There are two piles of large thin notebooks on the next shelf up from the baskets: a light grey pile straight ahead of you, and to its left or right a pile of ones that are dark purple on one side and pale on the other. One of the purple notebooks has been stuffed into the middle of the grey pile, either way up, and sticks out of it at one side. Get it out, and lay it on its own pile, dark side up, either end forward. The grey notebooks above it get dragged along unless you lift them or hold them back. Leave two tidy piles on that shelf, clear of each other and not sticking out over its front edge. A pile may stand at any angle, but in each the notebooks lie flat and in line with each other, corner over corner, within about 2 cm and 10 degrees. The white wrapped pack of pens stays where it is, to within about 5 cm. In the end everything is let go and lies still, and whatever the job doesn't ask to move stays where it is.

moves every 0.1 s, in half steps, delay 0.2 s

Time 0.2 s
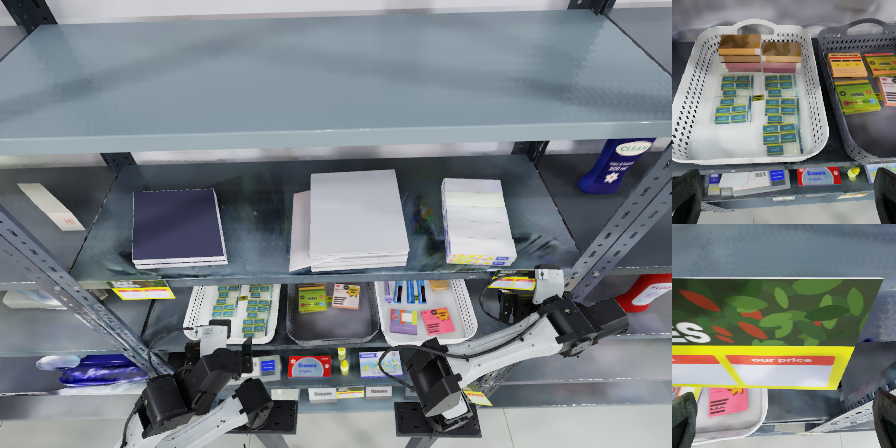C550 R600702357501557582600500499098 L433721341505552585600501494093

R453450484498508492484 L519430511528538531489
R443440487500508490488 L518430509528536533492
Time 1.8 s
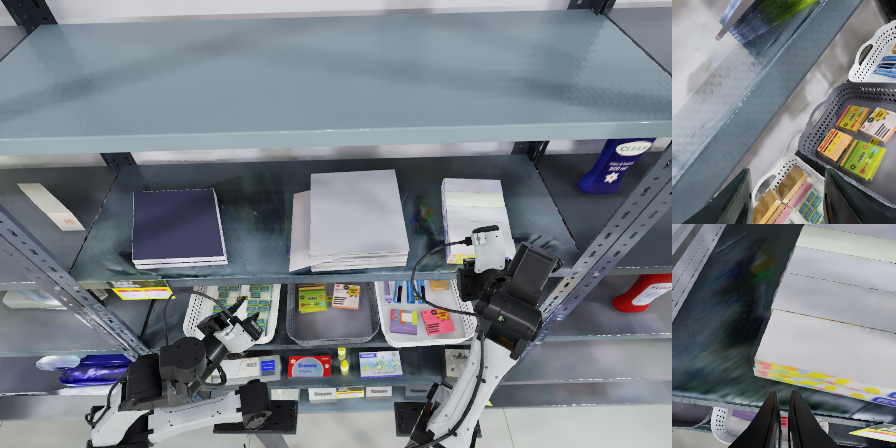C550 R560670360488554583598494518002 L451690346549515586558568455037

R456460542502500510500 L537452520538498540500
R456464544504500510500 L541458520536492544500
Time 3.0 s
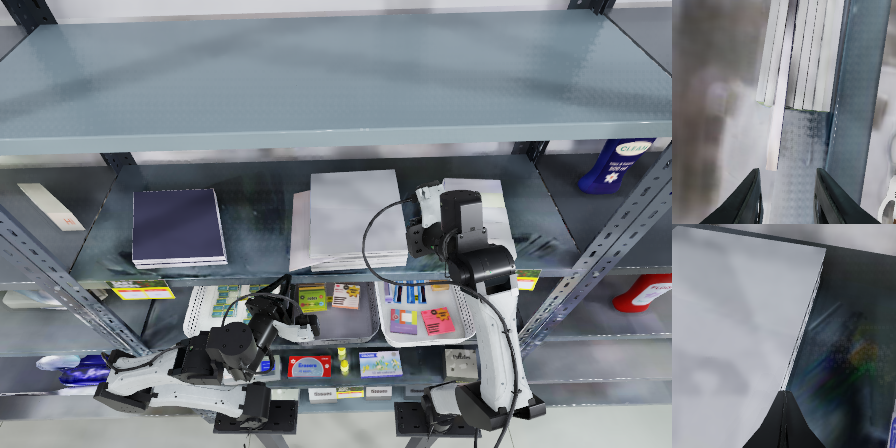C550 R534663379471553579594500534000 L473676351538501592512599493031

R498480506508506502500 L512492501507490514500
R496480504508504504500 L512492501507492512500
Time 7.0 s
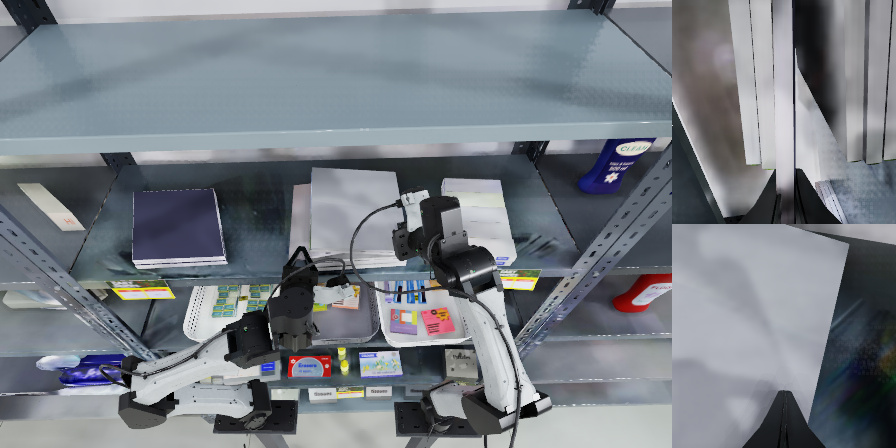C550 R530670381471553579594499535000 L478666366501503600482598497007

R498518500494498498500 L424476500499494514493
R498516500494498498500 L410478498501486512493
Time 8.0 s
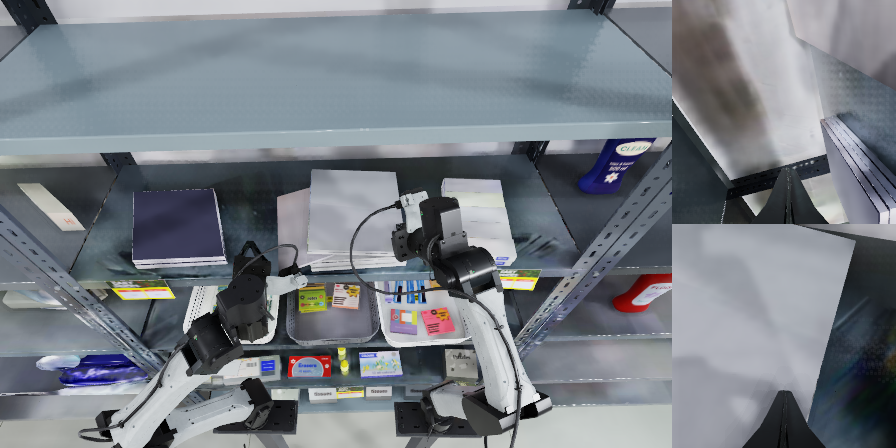C550 R529670381470554579593500536000 L448664367482506598474596489000

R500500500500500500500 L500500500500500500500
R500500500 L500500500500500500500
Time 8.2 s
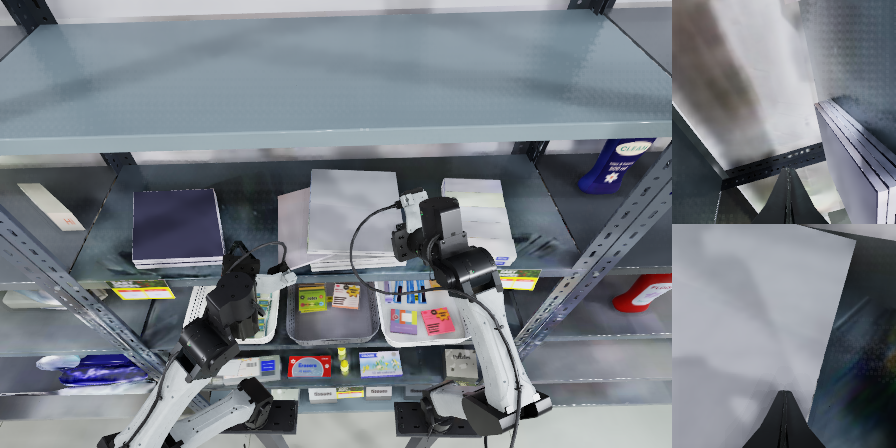C550 R529670381469554579593500536000 L442664367479507598476596488000

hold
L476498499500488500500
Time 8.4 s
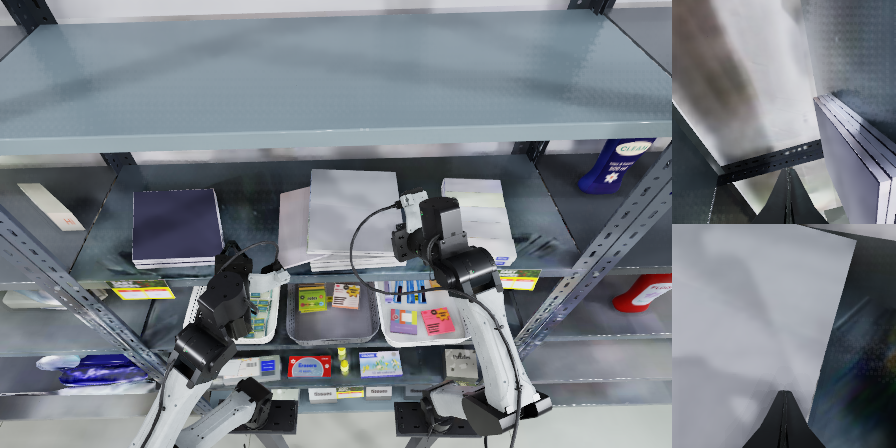C550 R529670381469554579593500536000 L445664368484507598475596489000

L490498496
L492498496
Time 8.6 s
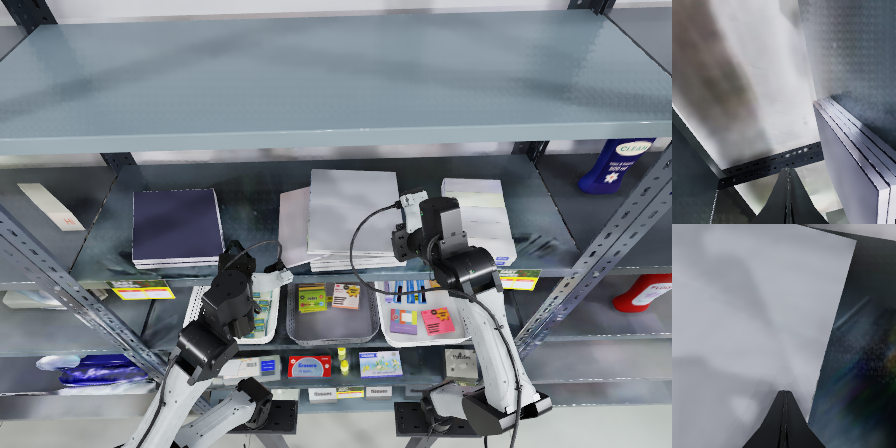C550 R529670381469554579593500536000 L443664368480507598475596488000

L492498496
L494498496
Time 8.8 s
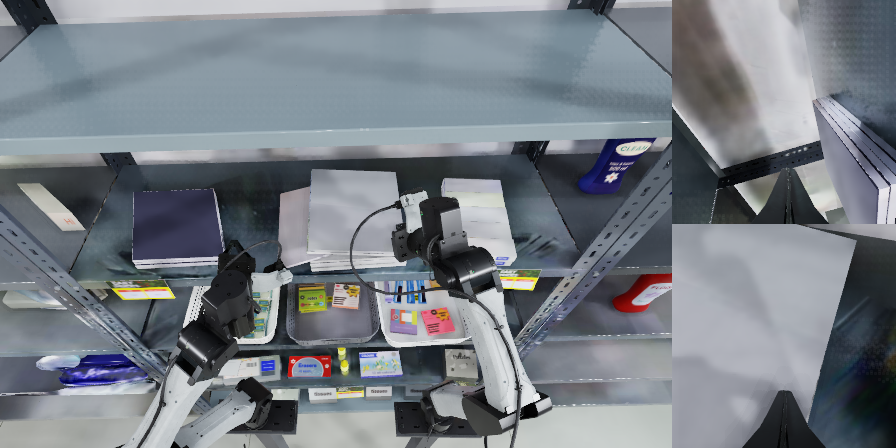C550 R529670381469554579593500536000 L443664368480507598475596488000

L496498496
L496498496
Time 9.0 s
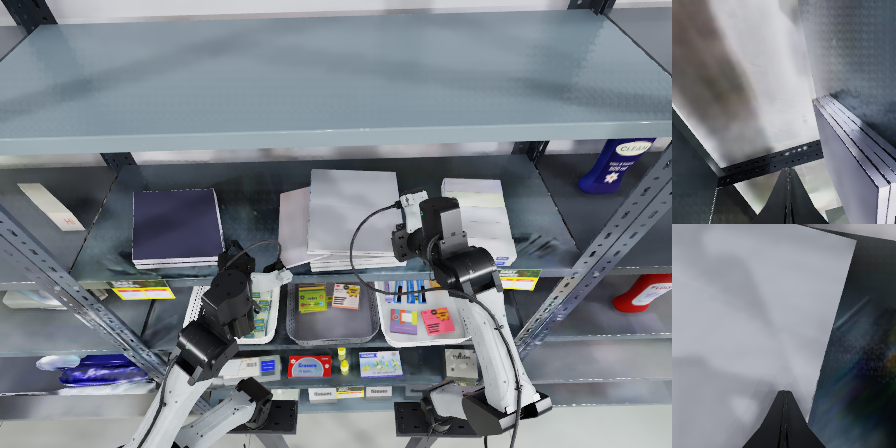C550 R529670381469554579593500536000 L443664368480507598475596488000

L509496486506508496514
L523496477512516491508
L538496466513526489508
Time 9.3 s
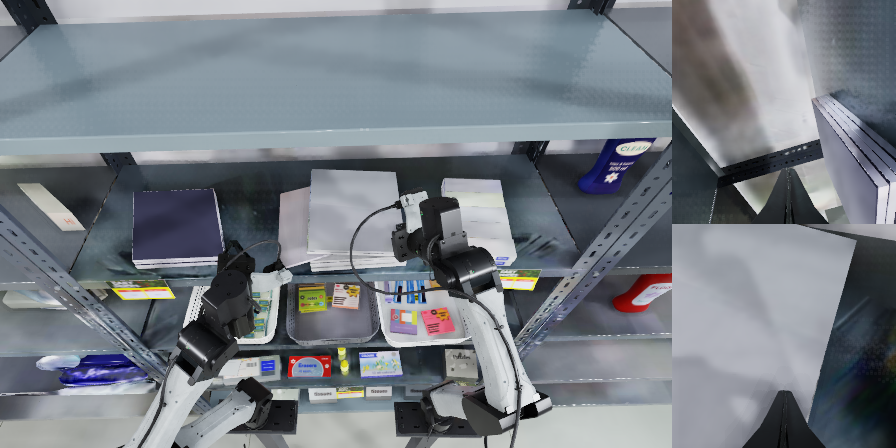C550 R529670381469554579593500536000 L443664367480507598475596488003

L544502466513530487500
L544504468511532487510
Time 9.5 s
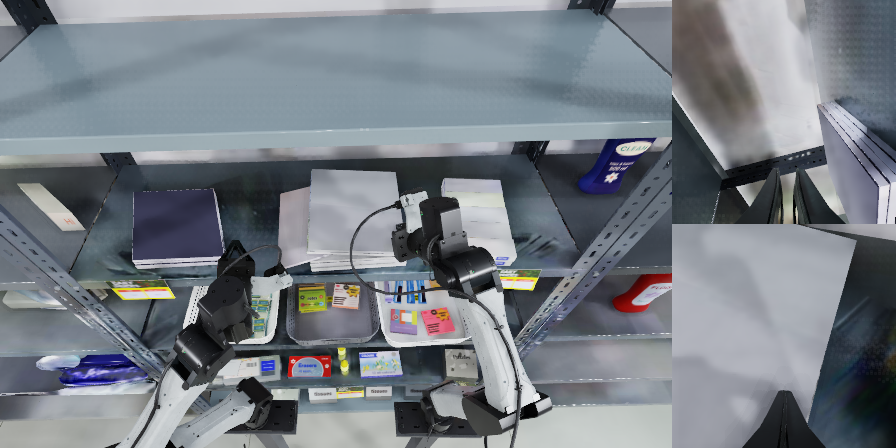C550 R529670381469554579593500536000 L446663364489503599478597495009

L543506470511530487507
L545506470507532488510
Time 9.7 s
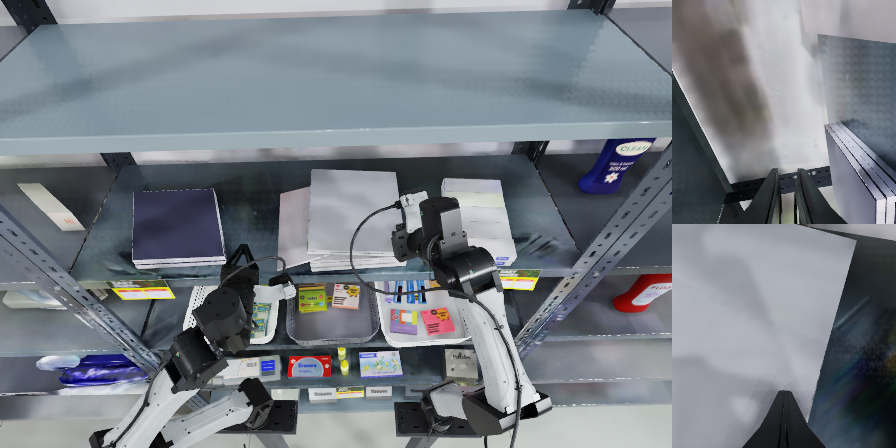C550 R529670381469554579593500536000 L451663362501499600482598501015

L549510470505532488507
L549514470501532486508
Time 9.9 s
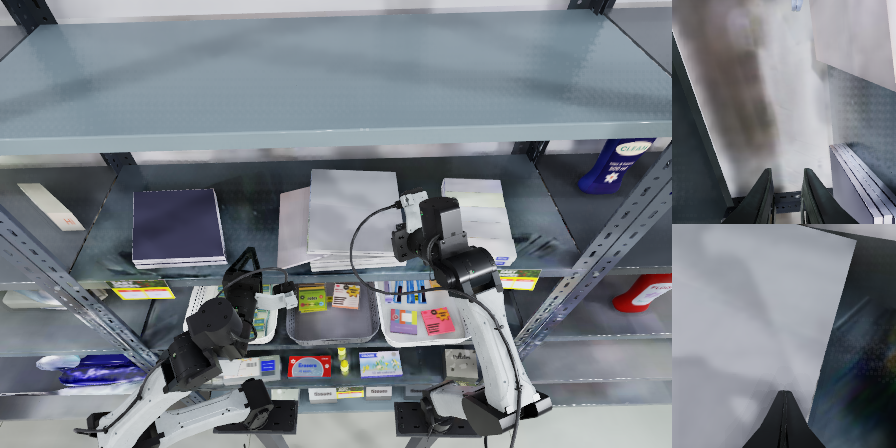C550 R529670381469554579593500536000 L456662359512496599487599506021

L549520470499532488505
L541532474493524486500
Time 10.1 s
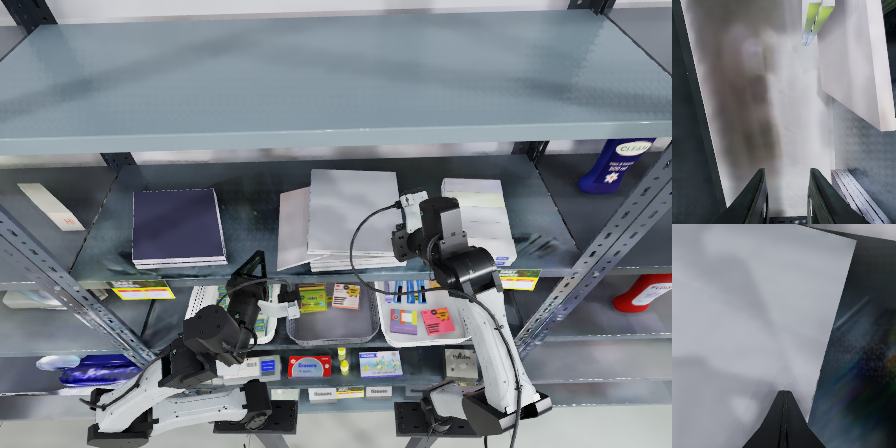C550 R529670381469554579593500536000 L461662356524493597493599509026

L531540480491516486500
L521542487489508487500
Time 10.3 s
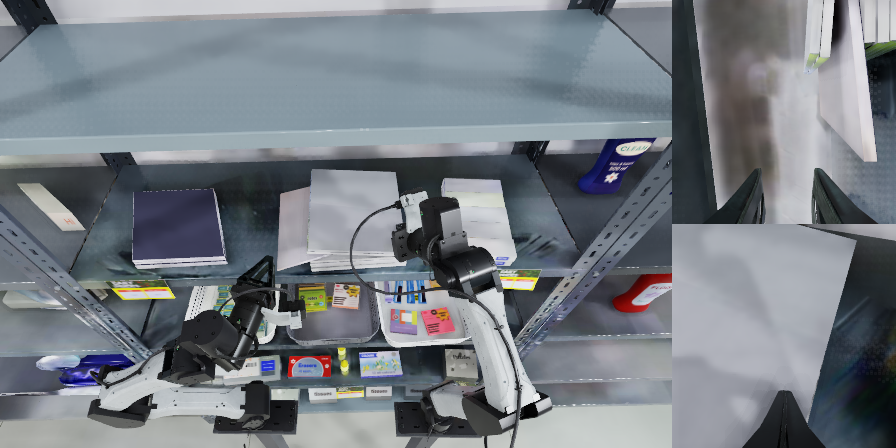C550 R529670381469554579593500536000 L466664353533493594498600509029

L514534491489506487500
L512526495492500490500
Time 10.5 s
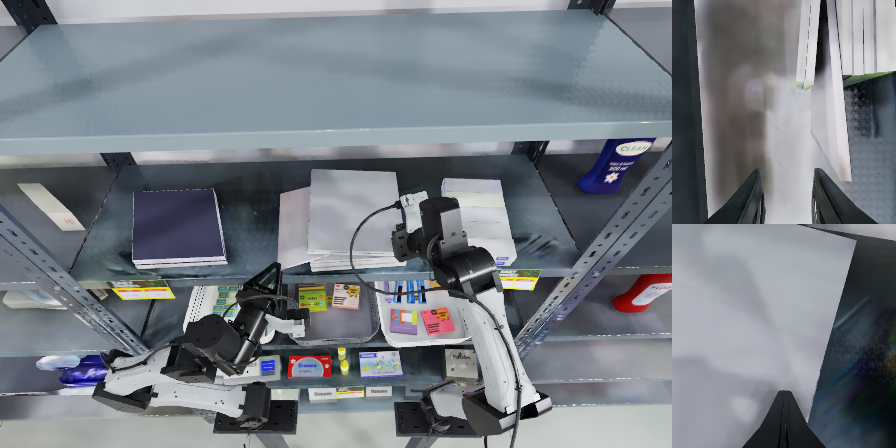C550 R529670381469554579593500536000 L468667352536494593499600507029

L514524497492498494500
L516524499494496498500
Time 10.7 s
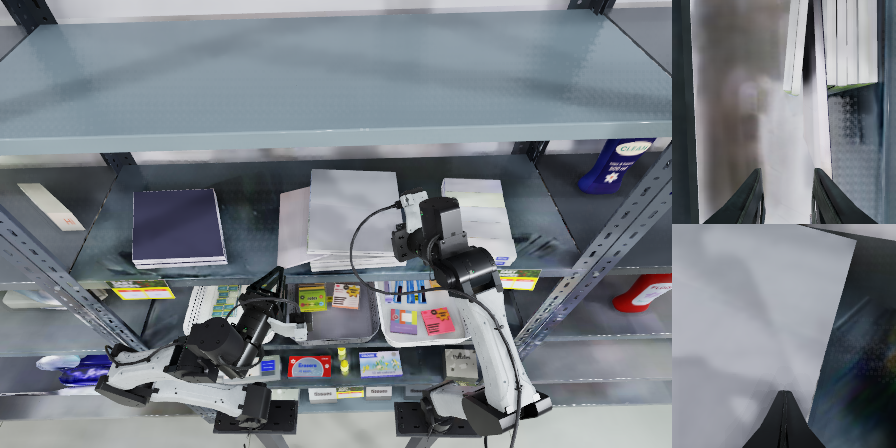C550 R529670381469554579593500536000 L469669351536495593501600505029

L522522497494496500500
L526522497
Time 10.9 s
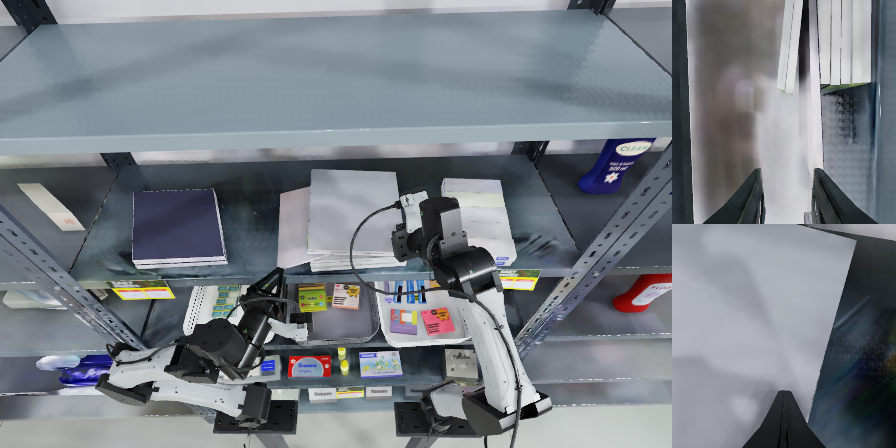C550 R529670381469554579593500536000 L468670352535497594502600503029

L528524497496496502500
L524522497
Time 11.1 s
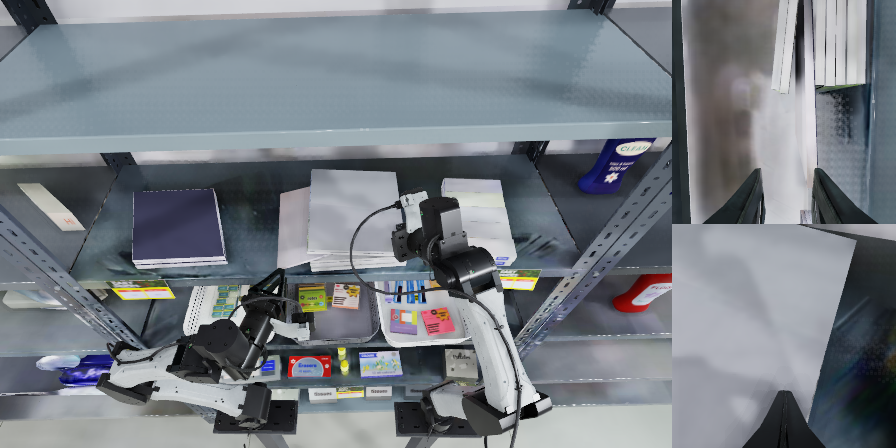C550 R529670381469554579593500536000 L469671352533498594501600502029

L520518497
L516514497
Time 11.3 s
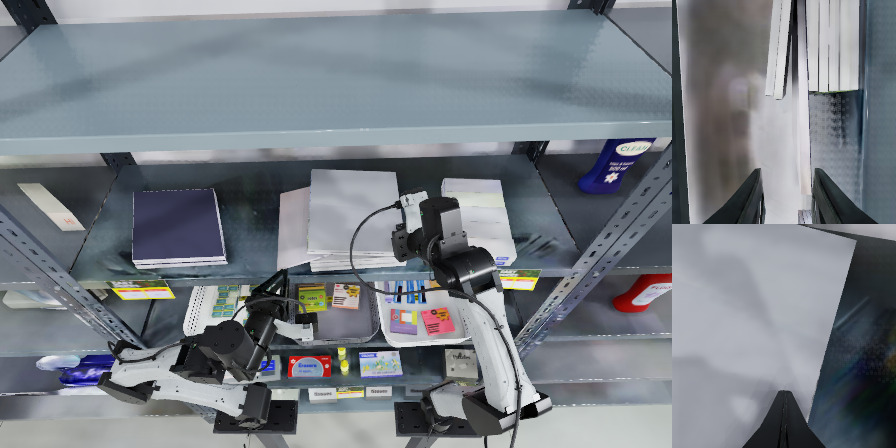C550 R529670381469554579593500536000 L470672352532498595500600502029

L514510497
L514510497
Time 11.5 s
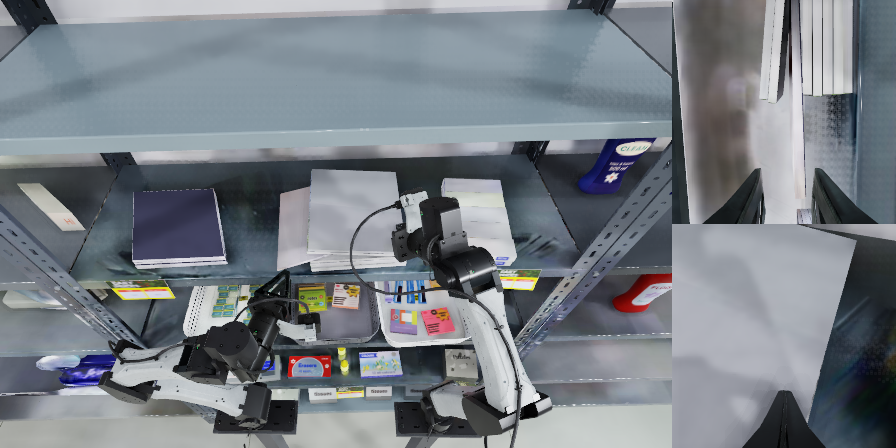C550 R529670381469554579593500536000 L471672352532499595500600502029

L514510497
L514510497
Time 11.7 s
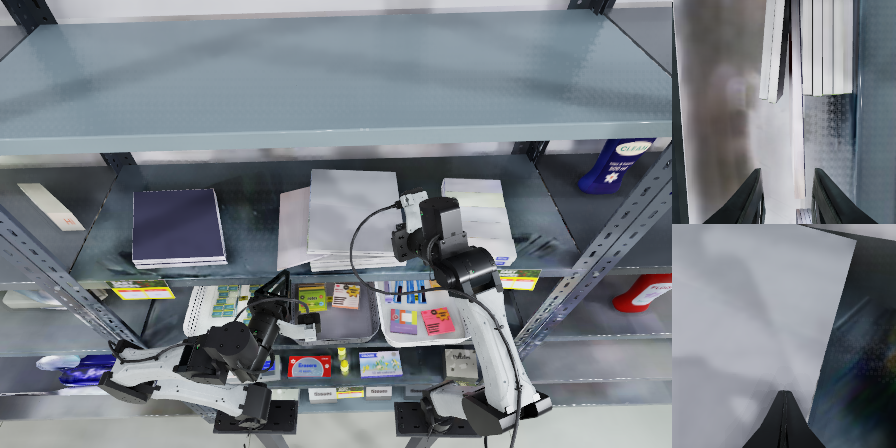C550 R529670381469554579593500536000 L471672352532499595500600501029

L512508497
L508504498
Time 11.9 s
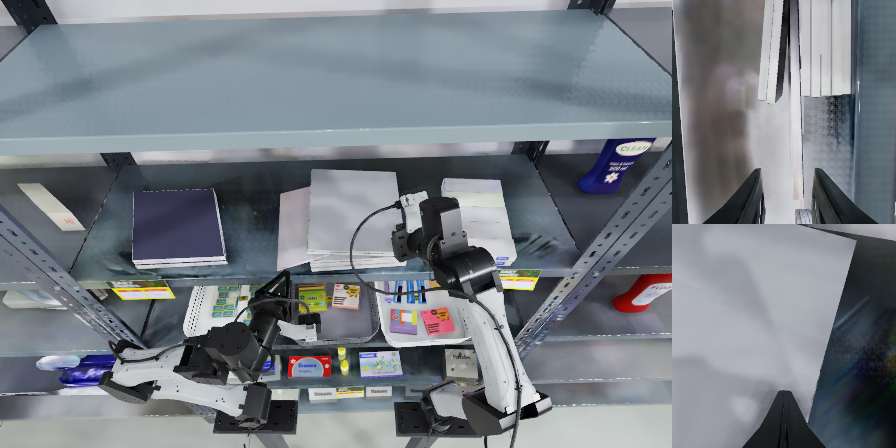C550 R529670381469554579593500536000 L471673352532499595500600501029

L504502498
hold
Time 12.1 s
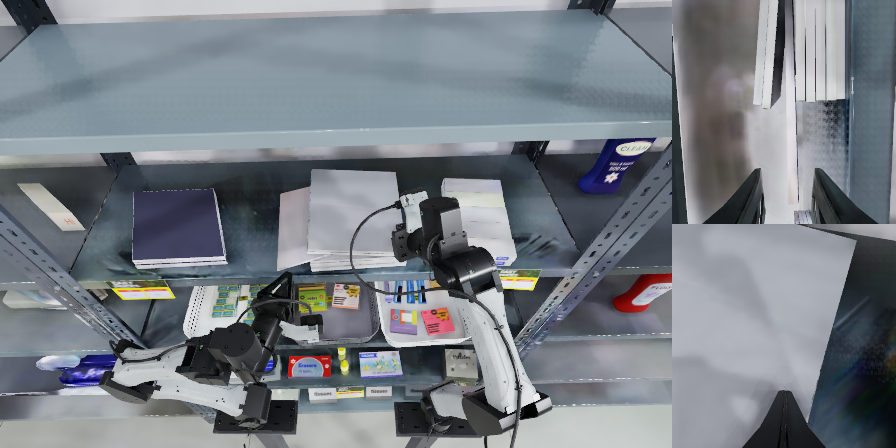C550 R529670381469554579593500536000 L472674352532499595500600501029

hold
hold
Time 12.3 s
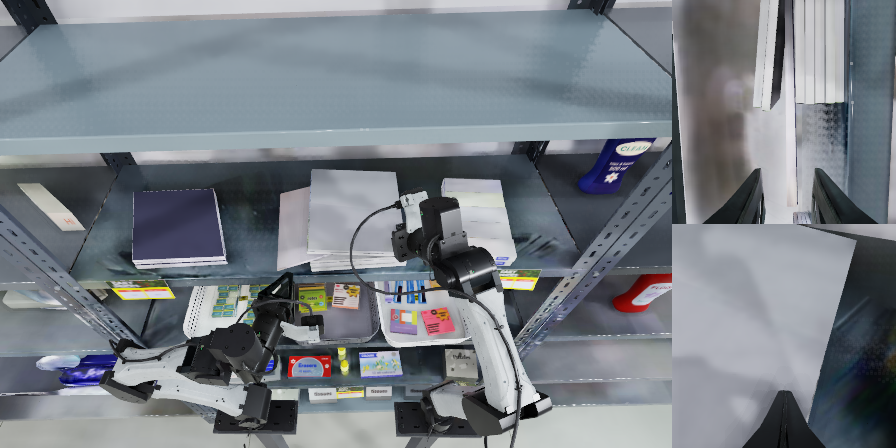C550 R529670381469554579593500536000 L472674351532499595500600501029

hold
R500504502498500500526 L503502514500490502500
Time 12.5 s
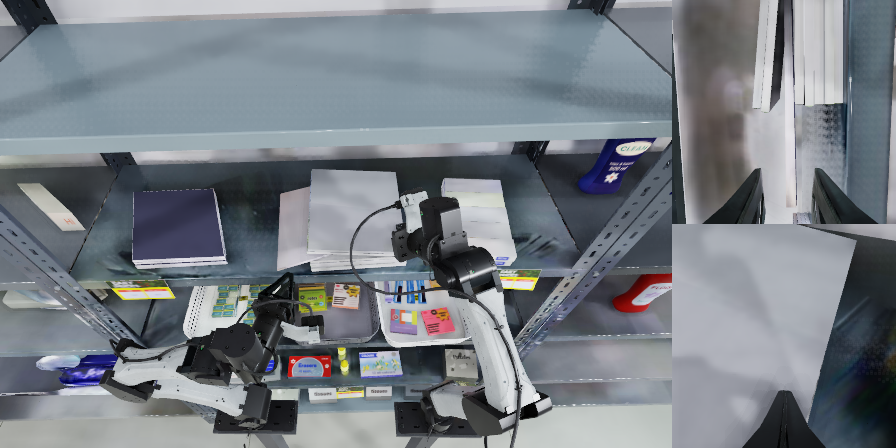C550 R529670381469554579593500536000 L473674351532499595500600501029

R500504502498500500526 L505506526500480502500
R496502500498498500513 L508508540500474502500
R488502497498494502500 L510508546498476502500
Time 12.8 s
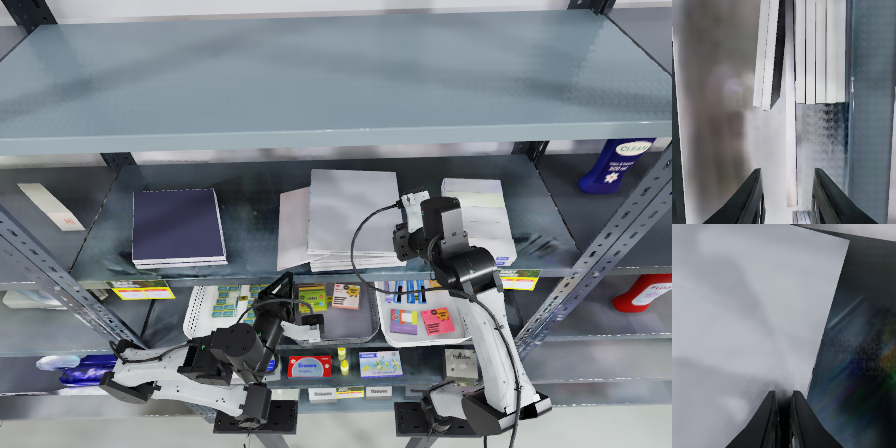C550 R531670381473553580594499533025 L472674353526499597501600501029

R490502496498494502494 L506504548498478502500
R490502496498496500495 L504498548500480498500
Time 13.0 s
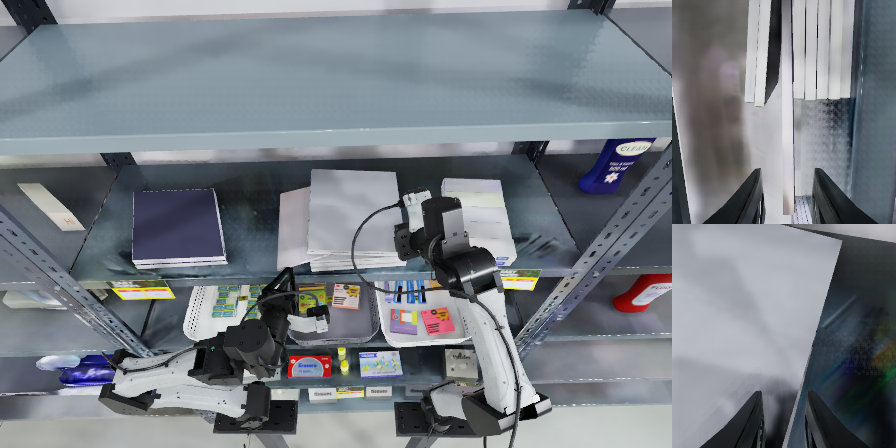C550 R531670381472553580594499533024 L472675357516500599499600501029

R492502496498496500494 L498492544502484496500
R496502498 L492492540500484498500
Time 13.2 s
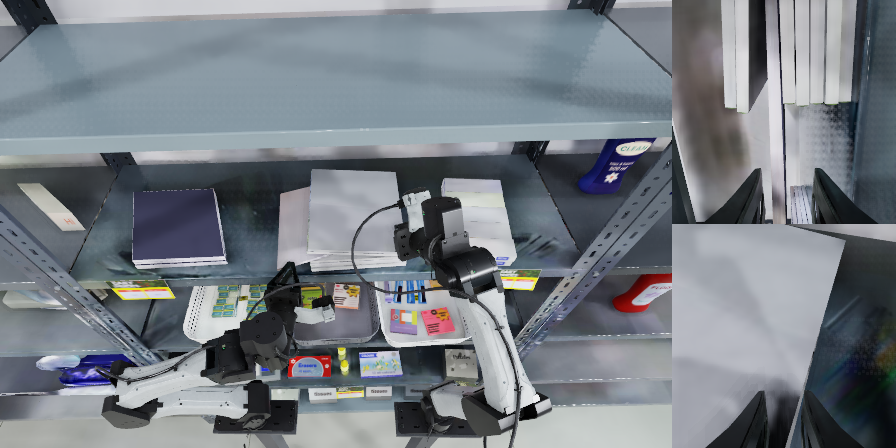C550 R530670381471553579594500534019 L472676361508500600499600500029

R496502498498498500494 L497496526500492500500
L501492512
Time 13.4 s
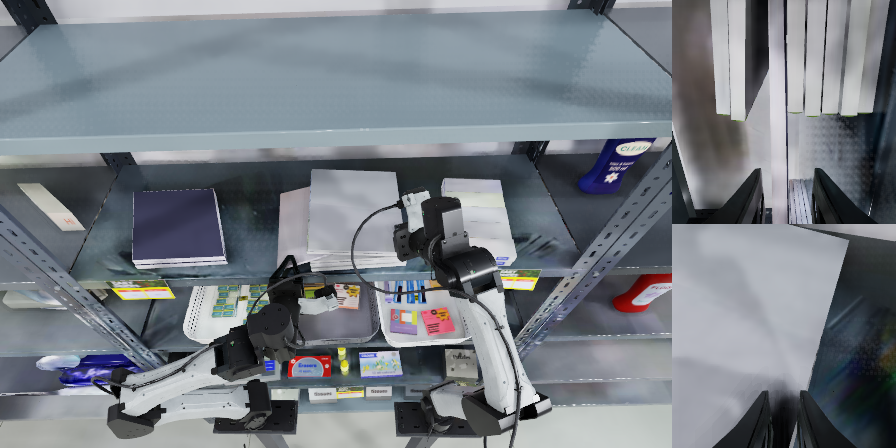C550 R530670381470553579594500535016 L471676365501500600499600500029

R500502500 L500484504502504496485
L496482502502504496485
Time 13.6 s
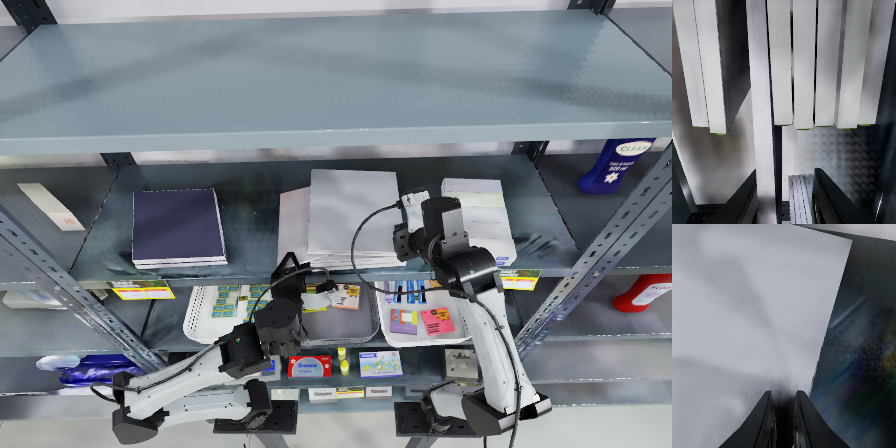C550 R529670381469554579593501536012 L472676366500500600498600500029

R502504500498502498495 L496482502502504496479
R502504502498502496495 L496486502500502500485
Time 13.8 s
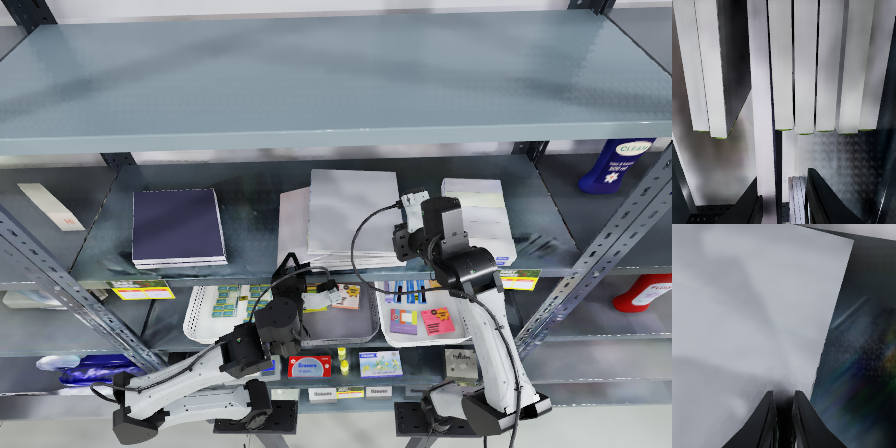C550 R529670381469554579593501536012 L472676366500500600499600500015

R506504504500504496493 L496494502500502502493
R508504504500504496500 L496492502500502502493
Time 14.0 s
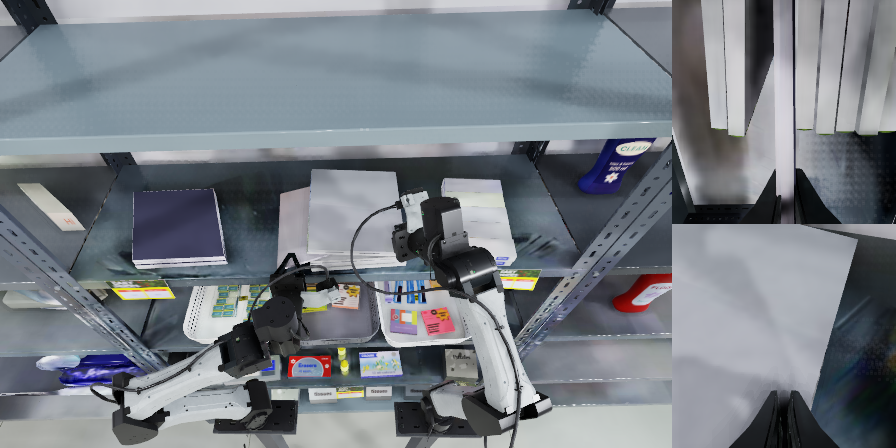C550 R528670380468554578593501537004 L472675366501500600501600500007

R512506505500506496500 L498474502497502518493
R512506505500506496500 L498454502496502532493
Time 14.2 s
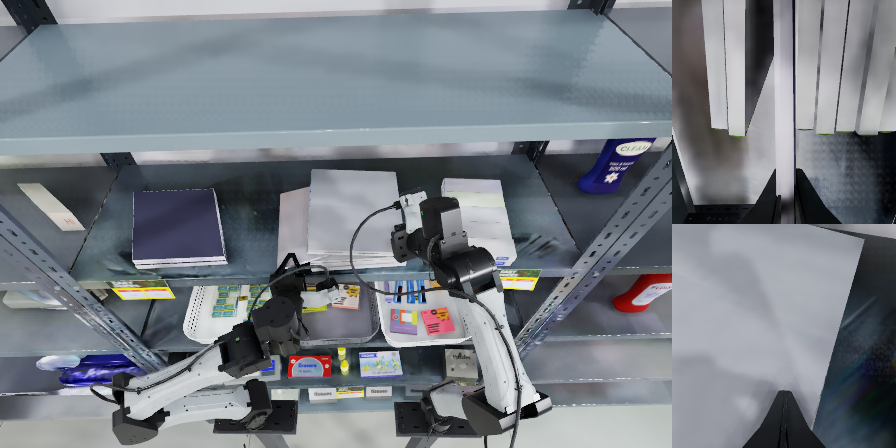C550 R528670380467554578593501538000 L472675366501500600501600500007

R510504506500506496500 L494438502494502540493
R510504506500506496500 L488432501494504540493
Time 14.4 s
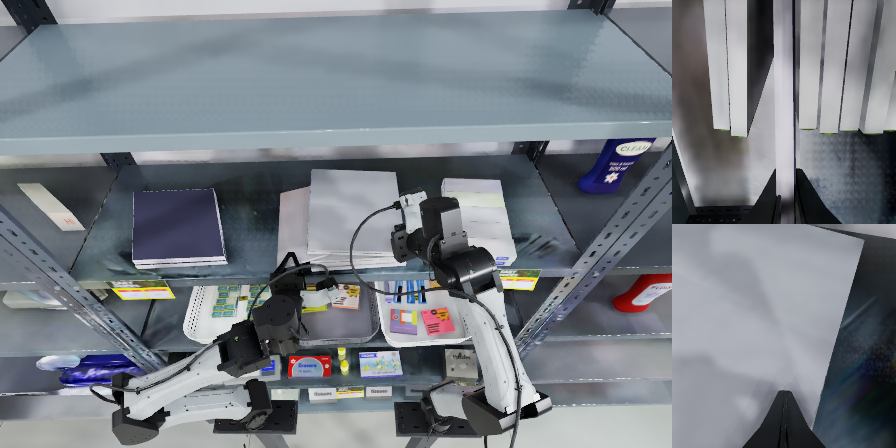C550 R528670380467554578593501538000 L472673366501502600495600499008

R510504506500506496500 L464446500495502530493
R510506506498506496500 L444458499499502522493
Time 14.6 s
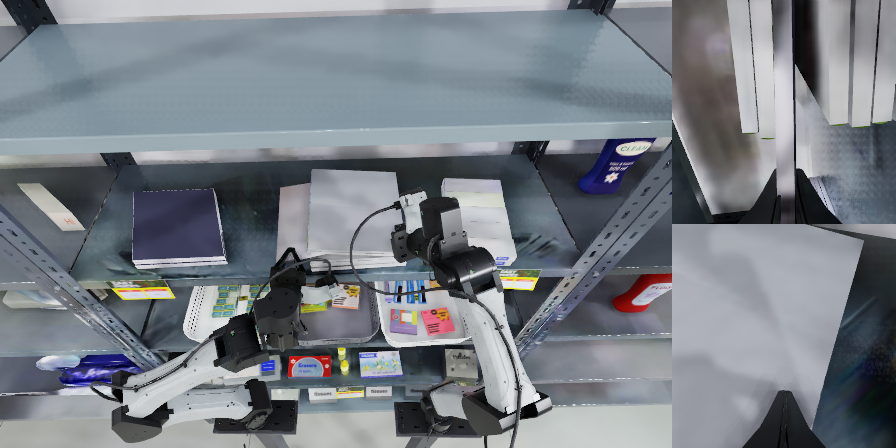C550 R528670380468554578593501538000 L472668367502504600486599496008

R508506506498506498500 L424468498501494516493
R508506506 L410472494501486514493
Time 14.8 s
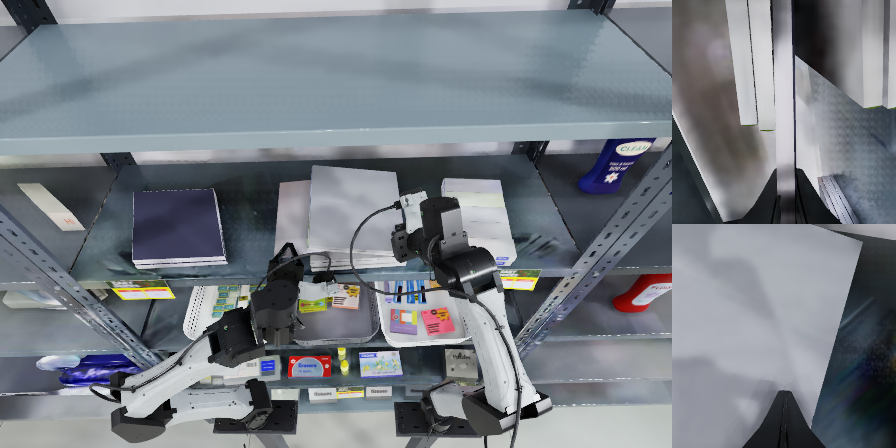C550 R528670380468554578593501538000 L470666367504506600482598495008

R508506506 L400472493503478512493
R508506506 L396472493504474510492
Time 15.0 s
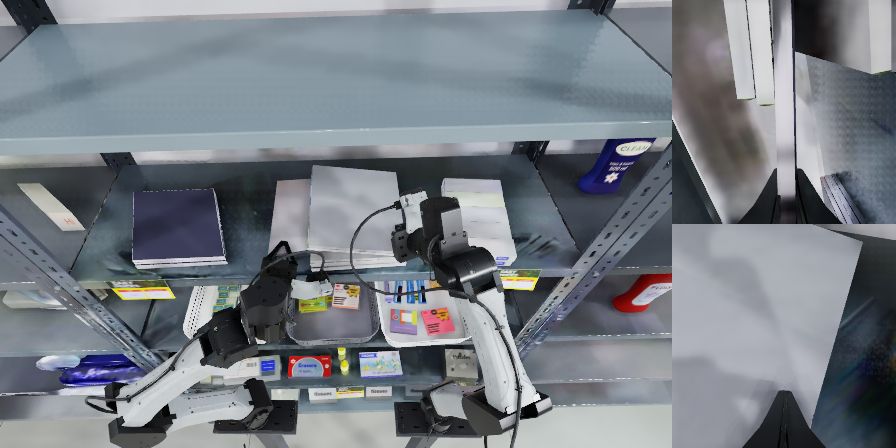C550 R528670380468554578593501538000 L466666367504507600480598494008

R508506506 L395472491504472508492
R508504506 L395474489504472508492
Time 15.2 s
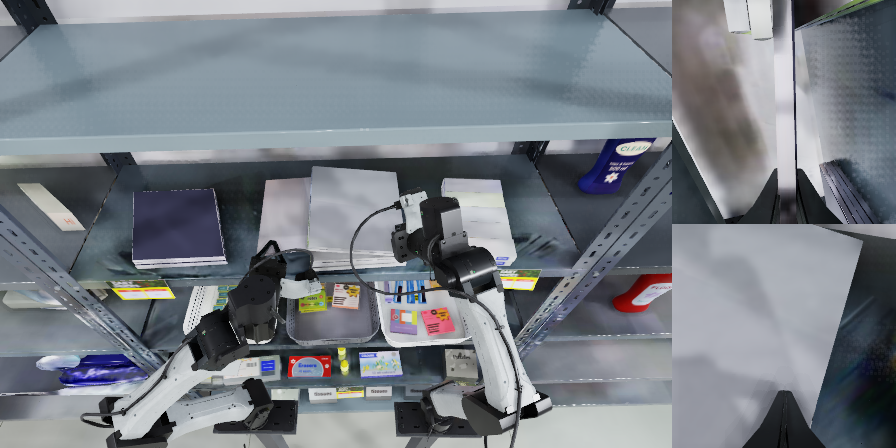C550 R528670380468554578593501538000 L460665368500508600479598492008

R508504506 L405472489506480498492
R508504506 L413470488509488490492
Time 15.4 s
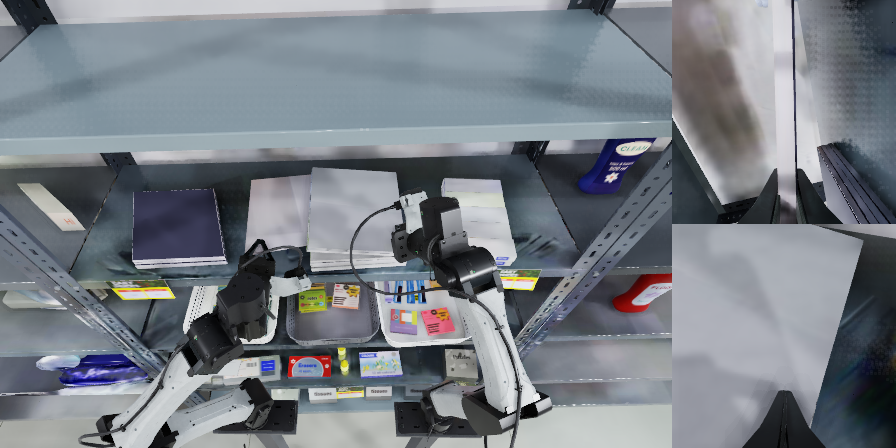C550 R528670380468554578593501538000 L453665368494508600480597491008

R508490502502506498514 L417468482513488481492
R508478500504506500509 L433462477519492477493
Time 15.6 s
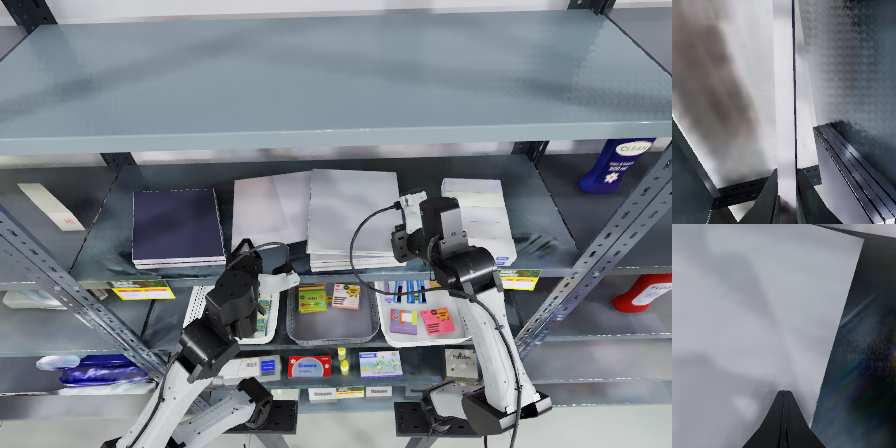C550 R528671380468555577593501538000 L444665369485509599481598488008

R508472498506504502505 L465450476527504473493
R502456490508500506511 L499452482525514481493
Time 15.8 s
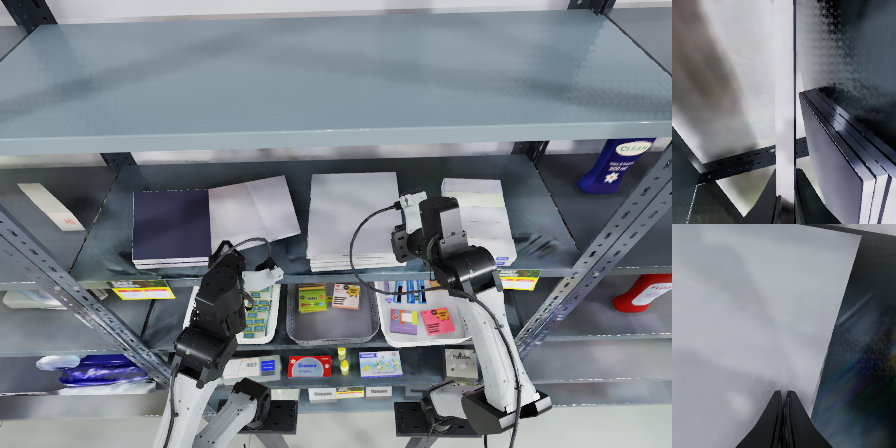C550 R530671380471556578594499535011 L434666368474511596485598485007

R501446488512500505513 L521458487521520487493
R497440488514500507507 L525462487520518491493
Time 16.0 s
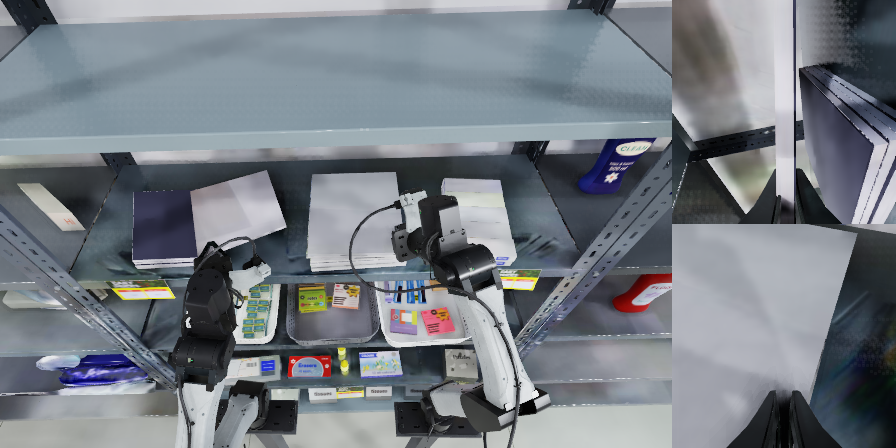C550 R530671381472557577594499535015 L430665367472509596490599488007

R495436486516498509500 L515462483518510493493
R497434486519500511500 L507462482518506493493
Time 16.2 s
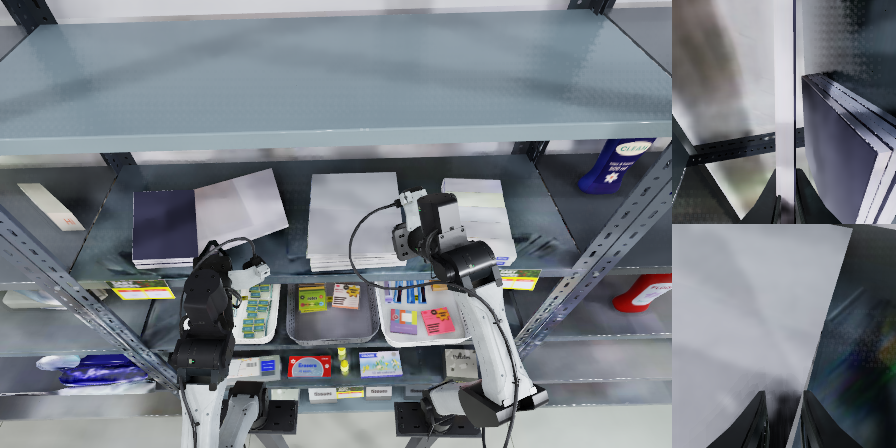C550 R530671380473559576594498535021 L433665368478509597491599489007

R499428488523500513509 L503464482516504495493
R499424486523500513509 L503468484514502495493
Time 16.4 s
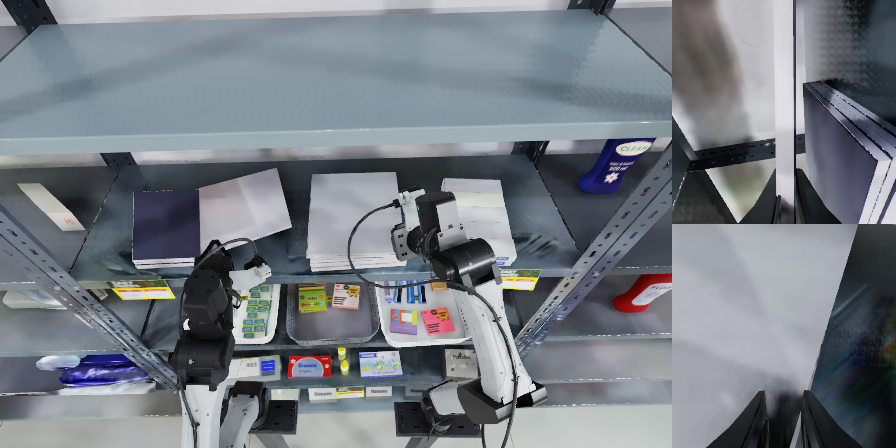C550 R529671380473560575593498535021 L433665368479508597492599490007

R501422486525500513500 L503476488510502498493
R499424486525500513500 L500482492506500498493
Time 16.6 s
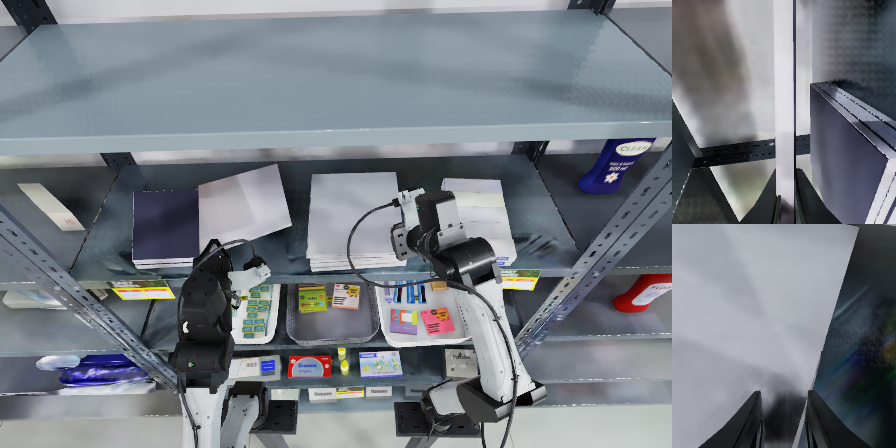C550 R529669379472560575593498536029 L433663367480505598493600494007

R501424486523500513500 L500486492
R501428486523500513500 L500488494
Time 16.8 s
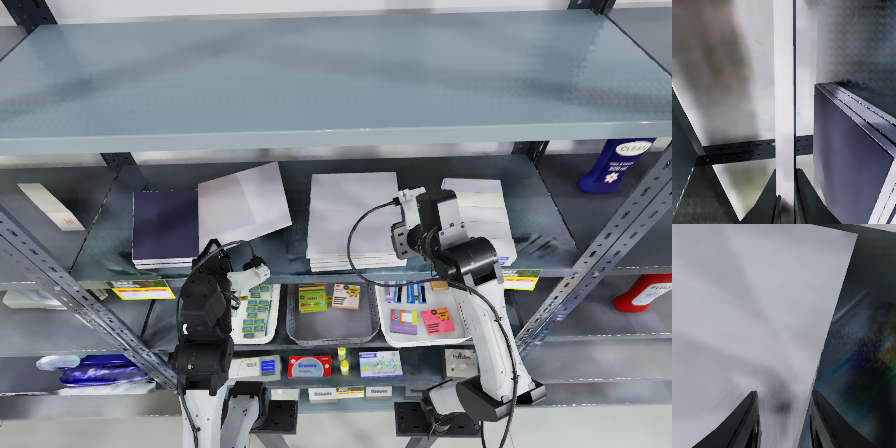C550 R529668379472559576593498536029 L433662366480504598494600495007

R503434488523502513500 L500488494
R503440488521502511500 L500488494
